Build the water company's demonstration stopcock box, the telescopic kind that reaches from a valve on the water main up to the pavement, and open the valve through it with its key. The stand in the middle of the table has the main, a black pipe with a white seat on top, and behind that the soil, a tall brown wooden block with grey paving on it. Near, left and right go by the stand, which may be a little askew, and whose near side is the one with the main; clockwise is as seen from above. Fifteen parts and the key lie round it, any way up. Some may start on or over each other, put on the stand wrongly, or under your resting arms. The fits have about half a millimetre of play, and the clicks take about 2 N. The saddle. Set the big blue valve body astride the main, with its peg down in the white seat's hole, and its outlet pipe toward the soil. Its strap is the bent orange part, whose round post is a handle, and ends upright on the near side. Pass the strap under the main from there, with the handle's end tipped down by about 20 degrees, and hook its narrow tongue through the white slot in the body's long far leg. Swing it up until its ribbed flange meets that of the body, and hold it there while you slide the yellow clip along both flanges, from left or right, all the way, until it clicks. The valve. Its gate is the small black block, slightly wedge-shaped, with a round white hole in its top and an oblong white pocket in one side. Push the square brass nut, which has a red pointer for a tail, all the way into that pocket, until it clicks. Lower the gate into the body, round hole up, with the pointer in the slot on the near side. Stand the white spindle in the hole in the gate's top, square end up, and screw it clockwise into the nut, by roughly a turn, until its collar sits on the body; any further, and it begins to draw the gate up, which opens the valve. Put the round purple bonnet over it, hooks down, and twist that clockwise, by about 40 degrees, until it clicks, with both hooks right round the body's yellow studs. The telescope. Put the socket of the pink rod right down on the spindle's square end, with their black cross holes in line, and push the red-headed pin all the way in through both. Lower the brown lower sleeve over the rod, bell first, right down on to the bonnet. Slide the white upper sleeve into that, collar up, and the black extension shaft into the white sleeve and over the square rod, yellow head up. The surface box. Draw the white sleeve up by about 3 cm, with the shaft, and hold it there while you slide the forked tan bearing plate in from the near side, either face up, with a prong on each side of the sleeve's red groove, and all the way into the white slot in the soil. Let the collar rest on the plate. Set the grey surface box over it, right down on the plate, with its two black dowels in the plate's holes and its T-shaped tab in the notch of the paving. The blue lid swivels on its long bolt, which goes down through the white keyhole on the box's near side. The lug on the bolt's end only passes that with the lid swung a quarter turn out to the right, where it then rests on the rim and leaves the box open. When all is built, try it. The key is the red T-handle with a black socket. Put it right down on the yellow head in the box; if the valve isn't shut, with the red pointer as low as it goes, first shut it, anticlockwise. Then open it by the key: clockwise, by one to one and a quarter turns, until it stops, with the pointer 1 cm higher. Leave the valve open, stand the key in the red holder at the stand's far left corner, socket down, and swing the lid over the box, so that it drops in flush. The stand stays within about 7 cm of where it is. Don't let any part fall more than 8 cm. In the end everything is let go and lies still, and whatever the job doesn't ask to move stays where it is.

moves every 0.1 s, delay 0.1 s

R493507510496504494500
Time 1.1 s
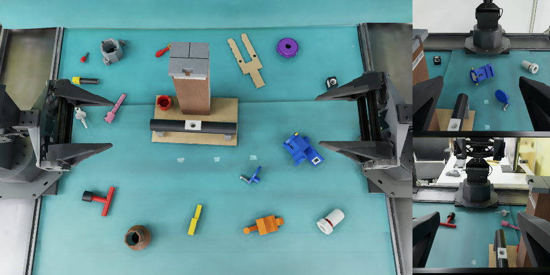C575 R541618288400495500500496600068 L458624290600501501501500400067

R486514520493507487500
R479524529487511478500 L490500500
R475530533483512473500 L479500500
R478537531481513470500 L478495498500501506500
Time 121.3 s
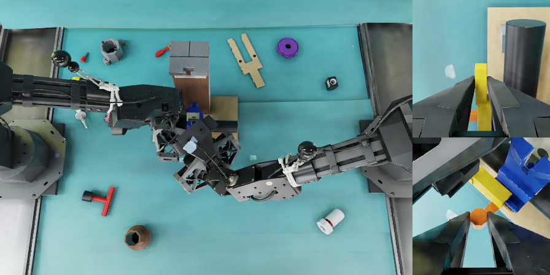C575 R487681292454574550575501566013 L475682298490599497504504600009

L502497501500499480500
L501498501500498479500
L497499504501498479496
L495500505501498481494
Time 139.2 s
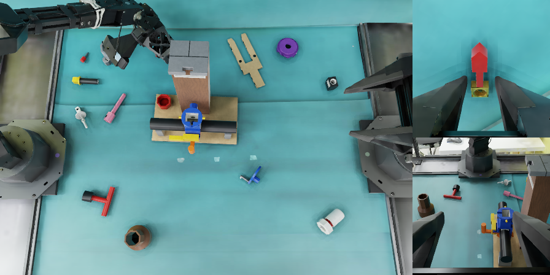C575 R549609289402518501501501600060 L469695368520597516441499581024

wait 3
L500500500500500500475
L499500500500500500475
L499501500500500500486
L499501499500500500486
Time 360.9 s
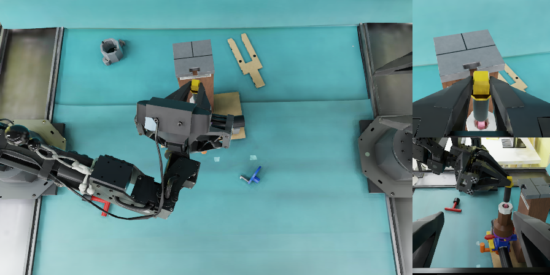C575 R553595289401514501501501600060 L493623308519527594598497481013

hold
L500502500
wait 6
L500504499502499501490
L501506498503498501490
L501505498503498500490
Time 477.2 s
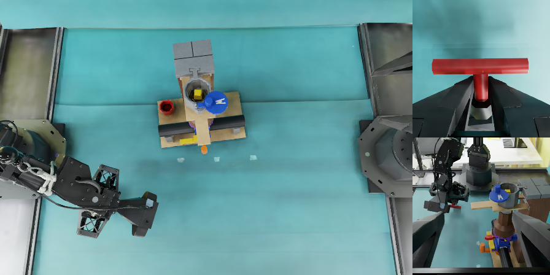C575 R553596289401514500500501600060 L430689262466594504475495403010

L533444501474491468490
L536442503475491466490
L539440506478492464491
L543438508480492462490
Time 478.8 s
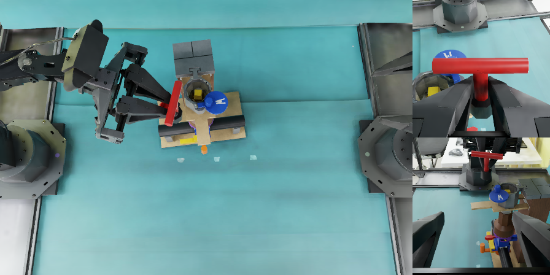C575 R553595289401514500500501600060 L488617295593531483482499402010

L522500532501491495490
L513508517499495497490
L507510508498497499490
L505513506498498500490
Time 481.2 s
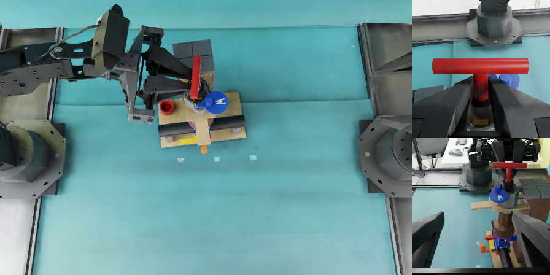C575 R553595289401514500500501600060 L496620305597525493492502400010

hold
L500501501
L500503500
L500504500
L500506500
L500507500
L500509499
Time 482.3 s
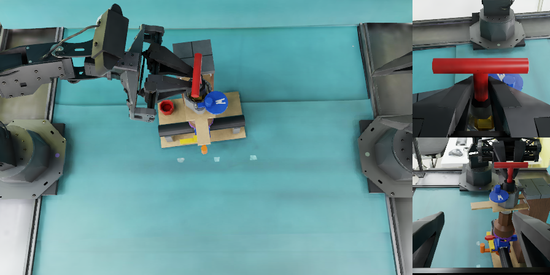C575 R553595289401514500500501600060 L496619306597523494493504400010

L499517495498501503490
L499515495
L499514496
L499515496
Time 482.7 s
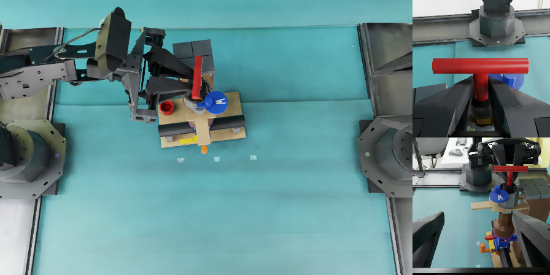C575 R553595289401514500500501600060 L496621306597524494493503400010

L499517496499501503490
L498517498499500503490
L498516500499500503490
L498516499499500504490
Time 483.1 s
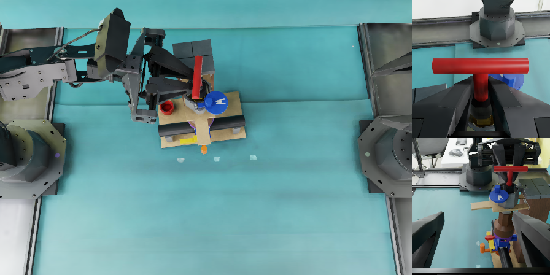C575 R553595289401514500500501600060 L496621306597523494493503400010

L499516498498500504490
L498517499499500504490
L498516498499500504490
L499516499499500504490
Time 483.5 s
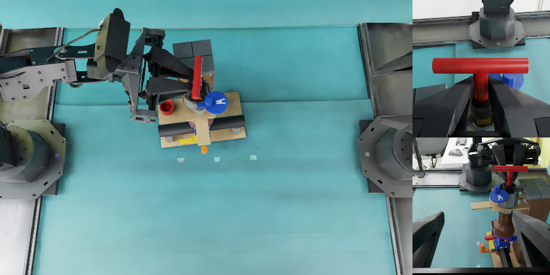C575 R553595289401514500500501600060 L496621306597523494493503400010

L499516498499500503490
L498516498499500504490
L498516499498500504490
L498516499499500504490
L499509499499500502490
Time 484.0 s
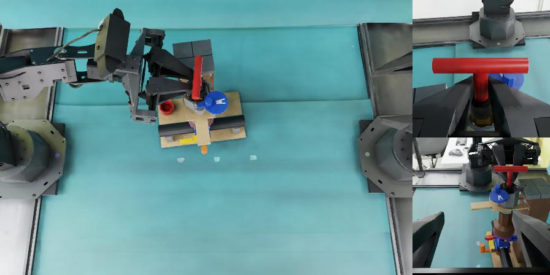C575 R553595289401514500500501600060 L496621306597523494493503400010

L499501500
L499498499499500501490
L500494500
L500489499500500498490
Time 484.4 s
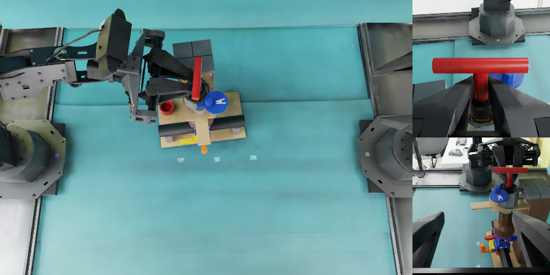C575 R553595289401514500500501600060 L496622306597525494493502400010

L501487500
L501484499501500497490
L500482499501500496490
L498483496500501499491
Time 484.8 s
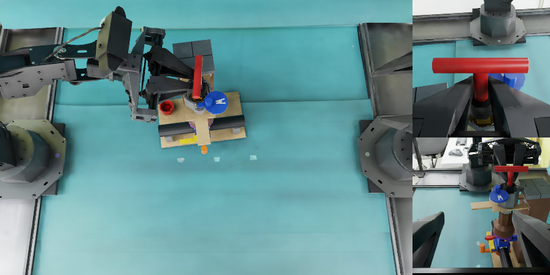C575 R553595289401514500500501600060 L496621307597525495494503400010

L497482491499502501490
L498487493
L499492497501501500490
L499496499
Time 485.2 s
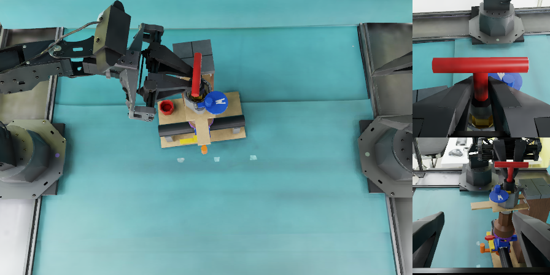C575 R553595289401514500500501600060 L496619306596527494493502400010

L500496499
L500495498
L500496498
L499497498
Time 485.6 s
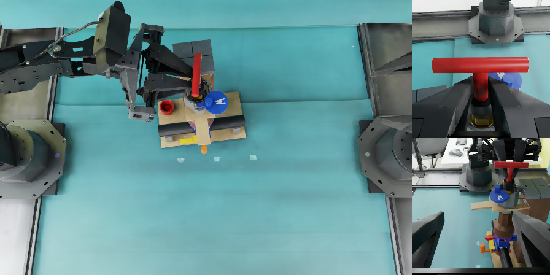C575 R553595289401514500500501600060 L496619306596527494493502400010

L500496498
L500496498
L500497498
L499497499
L499497498
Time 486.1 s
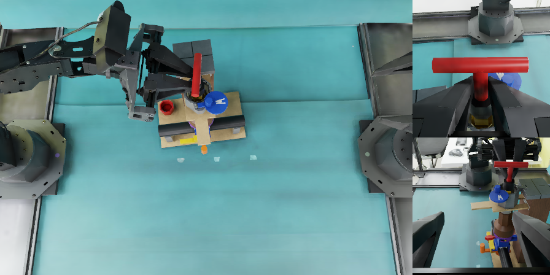C575 R553595289401514500500501600060 L496619306596527494493501400010

L500498498
L500498499
L500498500
L499498500
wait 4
L501502498
L501504496501501499490
L501506496
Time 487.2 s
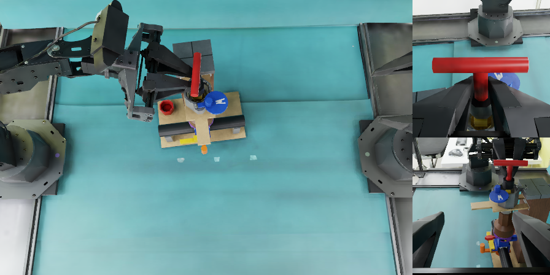C575 R553595289401514500500501600060 L496618306597525494493502400010

L500509497
L499512499
L499512502
L499510504499498502490
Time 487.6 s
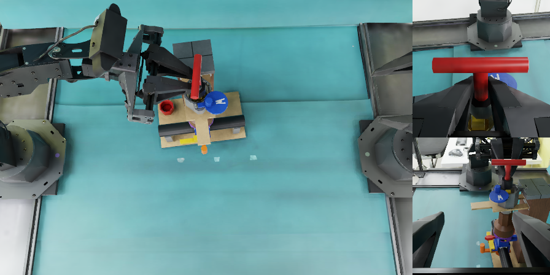C575 R553595289401514500500501600060 L496618305597524493492503400010

L499510503
L499510502
L499509501
L499510500
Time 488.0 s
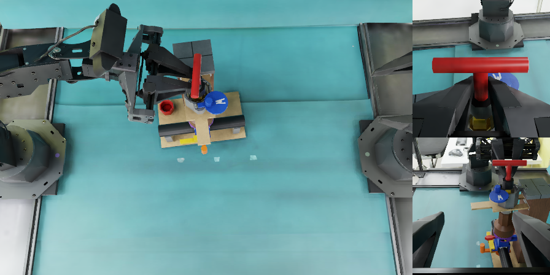C575 R553595289401514500500501600060 L496618305597524494493503400010

L499509500
L499509500
L500507501
L500506501
L501504500
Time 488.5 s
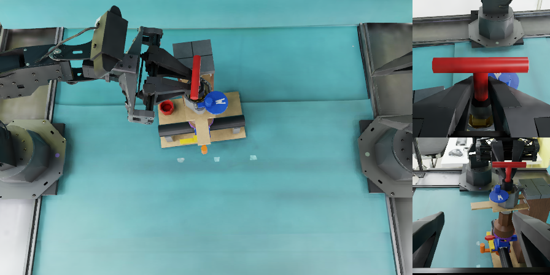C575 R553595289401514500500501600060 L496619305597525494493503400010

L501503501
L500502500
hold
hold
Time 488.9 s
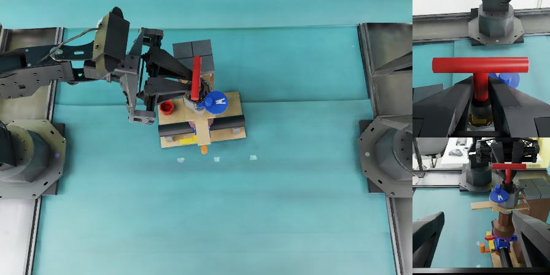C575 R553595289401514500500501600060 L496620305597525494493503400010

hold
hold
L500501501
L499502501
L499502501
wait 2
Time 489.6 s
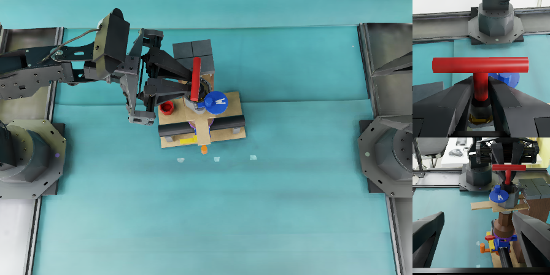C575 R553595289401514500500501600060 L495621305597525494493502400010

hold
L500501502
L500502501
L501504501
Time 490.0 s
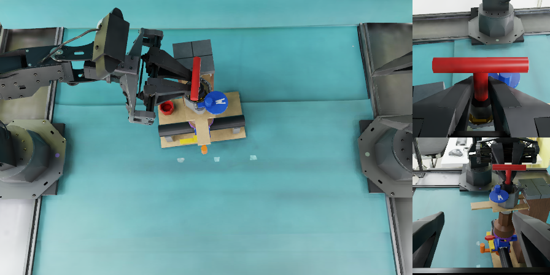C575 R553595289401514500500501600060 L495621305597525494493503400010

L501503500
L501506500
L501508500
L501508501
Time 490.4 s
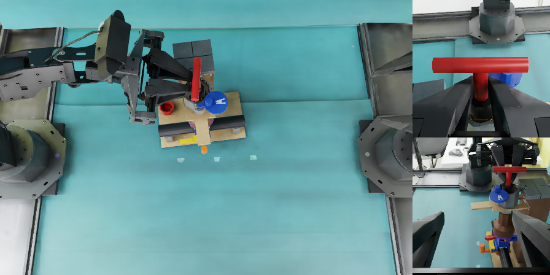C575 R553595289401514500500501600060 L496622306597525494493503400010

L500507500
L500507500
L500506500
L501505500
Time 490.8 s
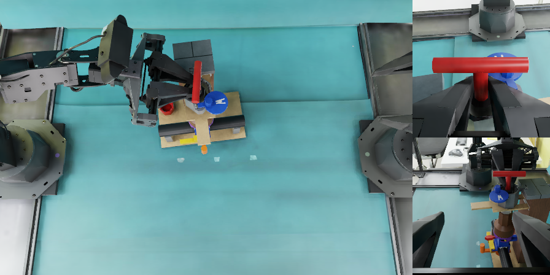C575 R553595289401514500500501600060 L496625306597525494493503400010

L500503499
L500502500
hold
L500502500
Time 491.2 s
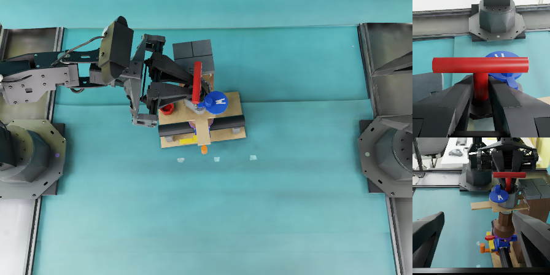C575 R553595289401514500500501600060 L496625306597525494493503400010

L500502500
hold
hold
hold
L500502500
L500502500
L500502500
L500503500
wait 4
L500501500500500500518
L500500499500501500518
L500500500500501500513
L500495501
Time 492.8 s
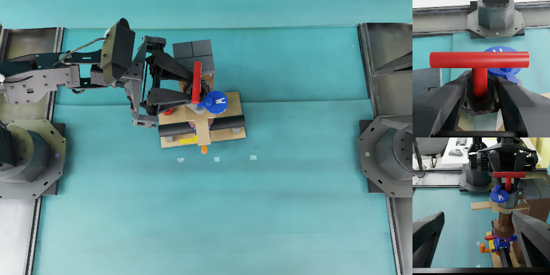C575 R553595289401514500500501600060 L496627306596526494493502400026

L501496500
L501496500
L501497501
L487493502
L473490502
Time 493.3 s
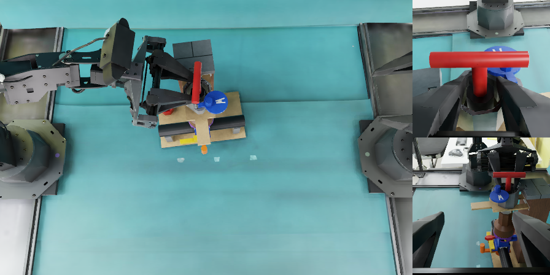C575 R553595289401514500500501600060 L495627306596526493492502400027

L467483501494501500500
L469479500489503501500
L483480498482506505500
L494482498478507508500
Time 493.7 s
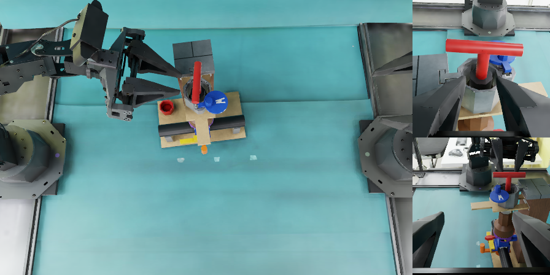C575 R553595289401514500500501600060 L486622307596527489492489401027

L502480497478507512500
L506482497478507515500
L507483498480505519500
L506485499481504522500
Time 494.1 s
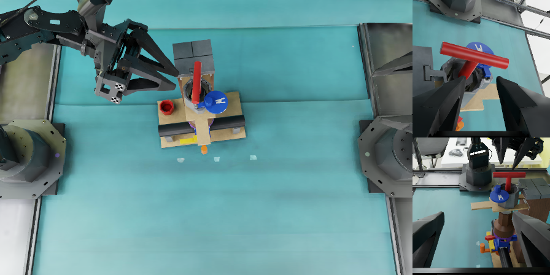C575 R553595289401514500500501600060 L486617306589536473491456411027

L506487500484501525500
L506488500486499527500
L506489500489496529500
L506491498491493530500
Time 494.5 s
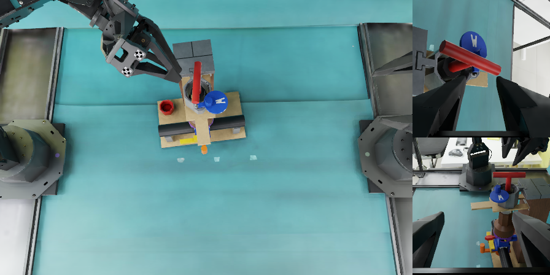C575 R553595289401514500500501600060 L488614307574556463512435425027

L505492497494489530500
L506492496496486530500
L506493497499481529500
L505495498501477529500
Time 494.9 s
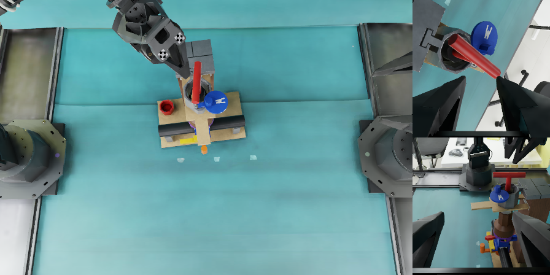C575 R553595289401514500500501600060 L490613307552578467551440439027

L505495499504473527500
L504495499506470525500
L504497499508468521500
L504498499509466518500
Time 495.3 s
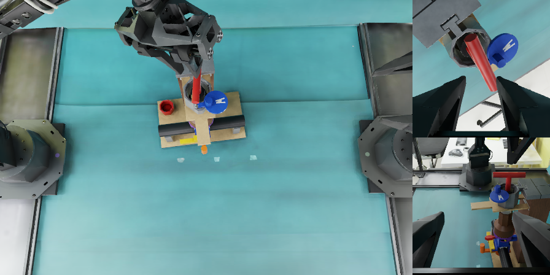C575 R553595289401514500500501600060 L492614308529594484588467465027

L503501499508473513500
L503504499507482508500
L502501499505492503500
L501496499503497499500
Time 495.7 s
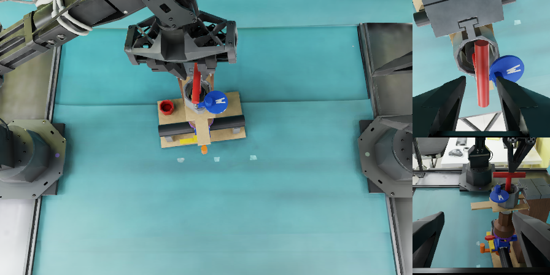C575 R553595289401514500500501600060 L493617308515599498599485492027

L500492498502499498500
L499492497
L499492497501501497500
L499492498501501497500
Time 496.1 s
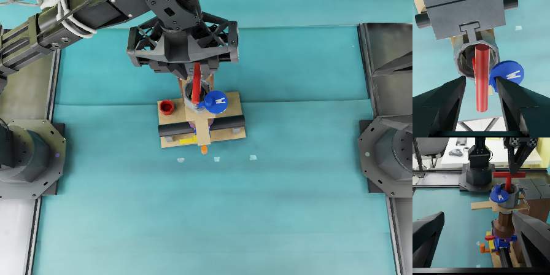C575 R553595289401514500500501600060 L494618308514599500599486495027

L499493498
L498493498
L498494498
L499495499
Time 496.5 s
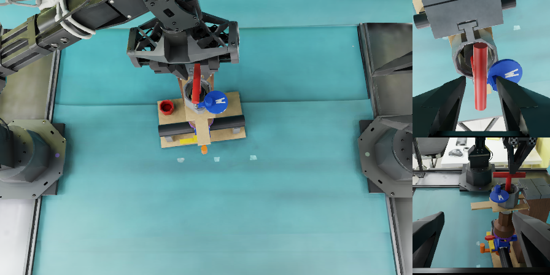C575 R553595289401514500500501600060 L494617308515599500599485494027

L499497500
hold
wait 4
L501506499
L502512499
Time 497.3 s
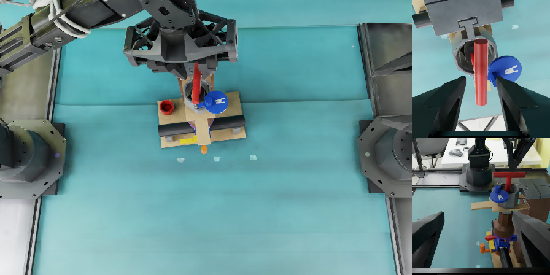C575 R553595289401514500500501600060 L493616308516599500598484494027

L503516499500500501493
L502518499500500502493
L501514499500500501491
L500511499500500501495
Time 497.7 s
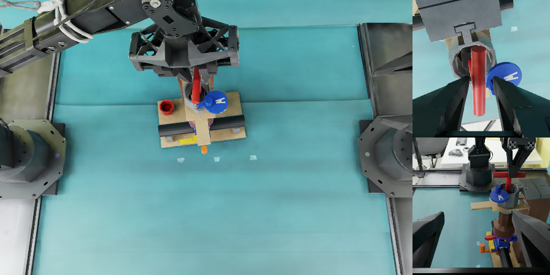C575 R553595289401514500500501600060 L494620308517599501598483494019

L500507499502512501500
L500506500504523501500
L499504499507541501500
L499504499509553501500
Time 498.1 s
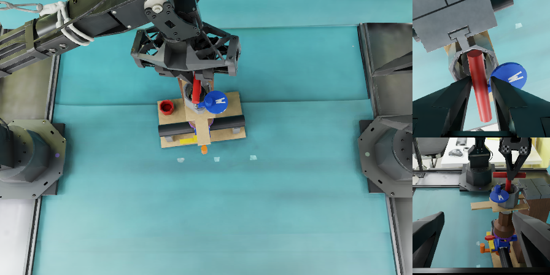C575 R553595289401514500500501600060 L495621308517599501595484472016

L499503499510560502500
L500503498511561502500
L500503499511561501500
L500503500511562501500
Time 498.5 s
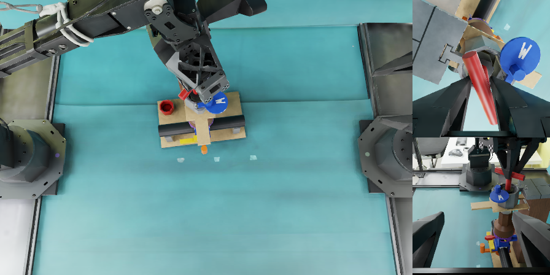C575 R553595289401514500500501600060 L494621308517599501548493412016

L500502500511562501500
L500503499510561502500
L500503500510560501500
L500503501510560501500
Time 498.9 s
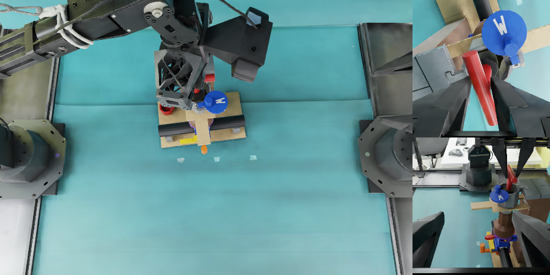C575 R553595289401514500500501600060 L495621307517599501468506406016

L500503501510560501500
L499503501510560501500
L499504501510559501500
L499503501510559501500
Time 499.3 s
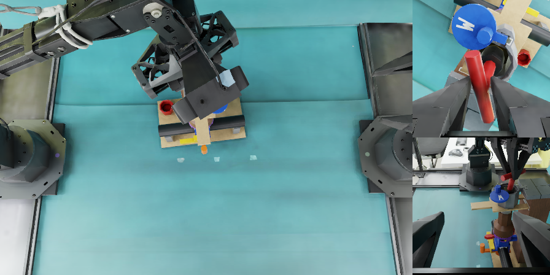C575 R553595289401514500500501600060 L495621307517599500410516460016

L499504501510559501500
L499504501510559501500
L499504501510559501500
L499505502510559502500
